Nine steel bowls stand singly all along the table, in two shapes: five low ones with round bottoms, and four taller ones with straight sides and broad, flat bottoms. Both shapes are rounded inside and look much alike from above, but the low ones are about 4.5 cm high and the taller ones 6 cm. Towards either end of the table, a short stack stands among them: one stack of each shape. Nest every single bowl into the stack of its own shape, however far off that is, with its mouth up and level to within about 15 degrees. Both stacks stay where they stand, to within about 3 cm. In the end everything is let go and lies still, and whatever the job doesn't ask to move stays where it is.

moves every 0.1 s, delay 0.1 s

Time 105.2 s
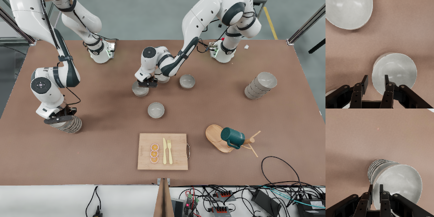C569 R351722316474596493408473471017e361606429 L468745385485599500401485497041e573629435

R499505497 L498527507
R499511496502500499490 L496533509
R501516496 L494532507
R501520496 L493529504
R501520495 L493522501
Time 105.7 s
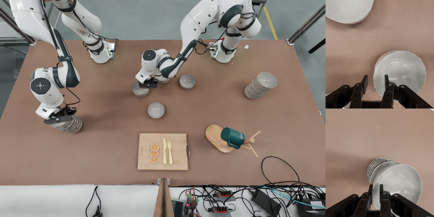C569 R350722317474596494408474470017e361606428 L469752388487599501401487498041e571631434

R501518494 L493516499
R501514492500501499524 L493510499499499502460
R501510491499501499524 L493506498499499502460
R500507491498501499524 L493505498499499502460
R500507492498500499515 L493505498499499502475
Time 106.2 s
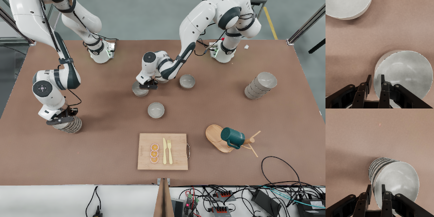C569 R350726317475597496408475470032e360607427 L468756388487599501401487498020e570633434

R500508493 L494505499499499502484
R501508493 L494505499499499501484
R501508493 L494505499499499501484
R501508493 L494506499
R501508493 L494506499
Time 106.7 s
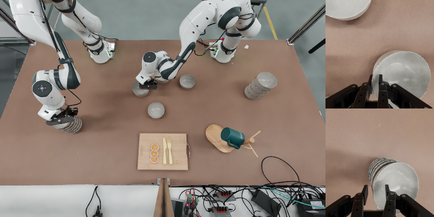C569 R350725317475597496408475470041e360607426 L468756388487599501401487497016e570633434

R501508493 L494506499
R500508494 L494506499
R499507496 L494506499
R500499497 L495500499
R501491499 L496494499
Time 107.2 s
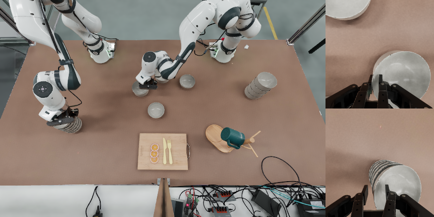C569 R351727316476597495408475470041e360608426 L468756388486599500401486497016e570633434

R505478500 L500483499
R508468502 L502472499
R518461509 L513462498
R527457517 L524454499
R539460525503501499500 L538452500
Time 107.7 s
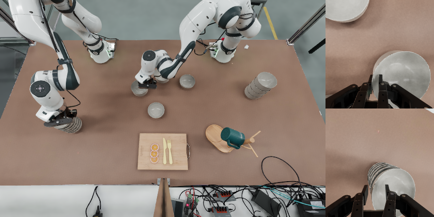C569 R351722313475597493408474470041e361607426 L466752387485599499401485497016e571631434

R546466530503502497500 L550455502
R550474533503502496500 L558460504
R550481535502503495500 L562464507
R550487538502503495500 L563468509502502499490
R549490540502504495500 L562470510502502500490
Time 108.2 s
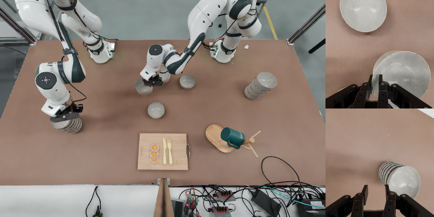C569 R366713317477597494408476468041e365604432 L478741385486599498401486495016e580621437

R548491541503504496500 L561471510502502501490
R548491541503504496500 L559472511502502502490
R548492541503504495500 L557473511503502502490
R548493540503503495500 L556473512503502503490
R547494540502503495500 L556474512503502503490
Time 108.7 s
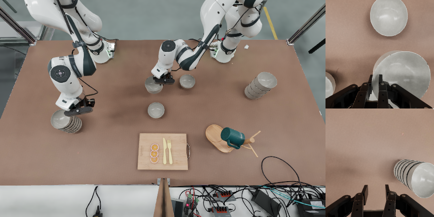C569 R383712325481598495407480468041e368602437 L497734384489599498401488496016e592611442

R546495540502504495500 L556475513503501503490
R546496541502504495500 L556475513502501503490
R546496540503504495500 L556476513502501504490
R546497540503503495500 L556476513502501504490
R545498539503503495500 L556476512502501504490
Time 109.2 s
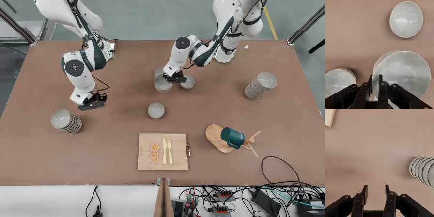C569 R400713333485599497407485467041e371601440 L514728384489599499401489496016e603604448

R545498539503504494500 L556477511502501503490
R544499539502504494500 L556477511502501503490
R544499538502504494500 L557478512503501503490
R544499537502503495500 L557478513503501503490
R544500536501503494500 L557478514503501503490
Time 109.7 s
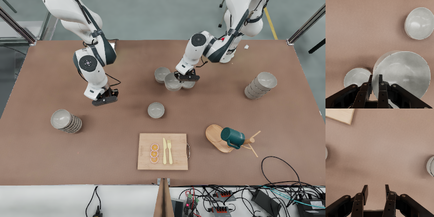C569 R416715342491600500406491467041e374601442 L531723383489599499401489496016e614599455

R545500535501504494500 L556478514503501504490
R544501535501504494500 L555479515503501504490
R544502535502504494500 L554479515502501504490
R544503535502503494500 L553480515502501504490
R544504534502503494500 L553480515502501504490
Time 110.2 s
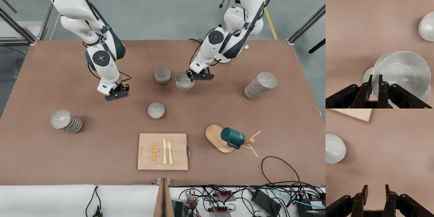C569 R432716351496600501406497467041e376601443 L550718383489599499401489496016e625597464

R545506533502503493500 L553481515502501504490
R546507532503504493500 L553482515502501504490
R546509531503504493500 L553482514502502504490
R547510531503504494500 L553483514501502503490
R548511530504503493500 L553483513501502503490
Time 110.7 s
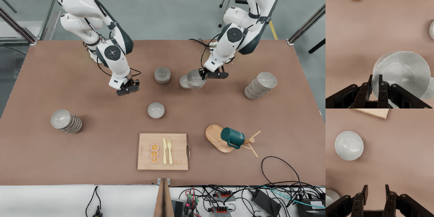C569 R448718359502600501406502467041e378601444 L567713383488599501401488495016e634597473

R548512530504503493500 L553483513500502502490
R548511530504503493500 L553484513500503502490
R548511529504504494500 L553484513500503502490
R549510529505504494500 L552485513500503503490
R550510528505503494500 L551486513499503503490
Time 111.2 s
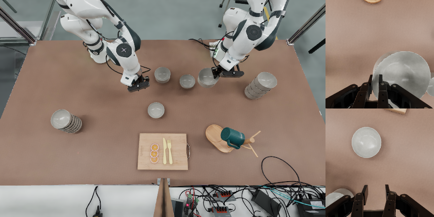C569 R463722367508600502406508467041e381603441 L586709383488599502401488494016e640599482

R551509527505503494500 L550486513499503503490
R551510527504503494500 L549487514499503503490
R550510527504503494500 L548487514500503503490
R549511526504503494500 L548488514500503503490
R548511526504502495500 L547488513499503503490
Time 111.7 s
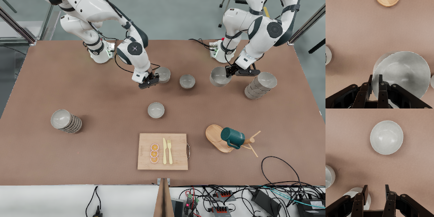C569 R480726376515599504406515468041e385605436 L604705383488599503401488494016e644601490

R548511525504502496500 L547488513499503503490
R548512524503502496500 L546488513499503503490
R548512523502502497500 L545488513499504503490
R547513522502502497500 L544488511499504503490
R547514522502502497500 L543487510499504503490
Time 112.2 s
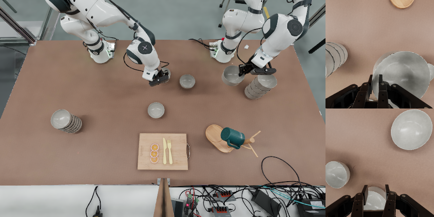C569 R496730385520598507407522469041e391610431 L623703383488599503401488493016e645603496

R546515521502502497500 L543486509500504503490
R545516520501502498500 L544486508500504502490
R545517519501502498500 L544487508500503502490
R545517519 L544488507500503502490
R545519519501502498500 L543490507500504503490
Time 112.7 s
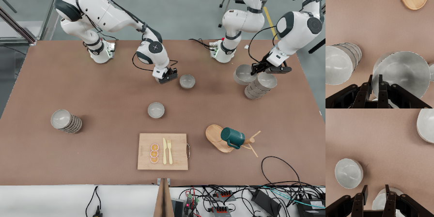C569 R512735393525597509408526470041e399616426 L641701384488599503401489493016e646604498

R544520518 L544491506500504503490
R539522516 L544493505500504503490
R535524513 L545494504501504502490
R526522509 L545497503501504502490
R520519506 L545499502502504501490
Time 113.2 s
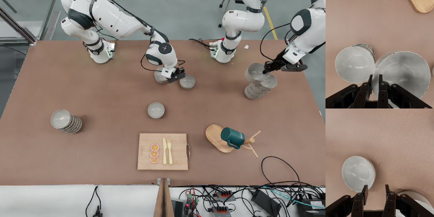C569 R525743399526596510409528470041e408624424 L659699385487599501401487493016e646605499

R513512503 L545502501502504501490
R508505501 L545504501502504501490
R505500500 L543508501502504501490
R503497501 L538510500502504501490
R503497502 L531510499501503501490
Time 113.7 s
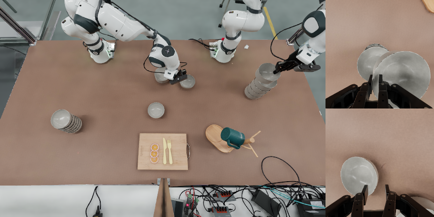C569 R528748400527596510409528471041e411628423 L676701386487599502401487493016e646603494

R502498503 L524511498501503501490
R501498503 L517511497500504501490
R500498502 L513511497500504501490
R500498502 L509510497499504502490
R500499502 L506507498499503502490
